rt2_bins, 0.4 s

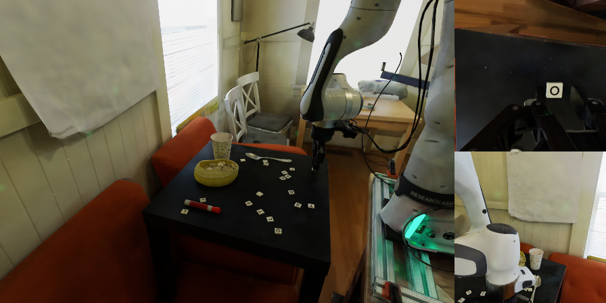R 284 -231 25, -1 0 -100, -29 96 0, 34. Camera 206 666 520, 41 -78 -47, -88 -47 1

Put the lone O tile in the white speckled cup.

0 128 127 120 128 128 126 156
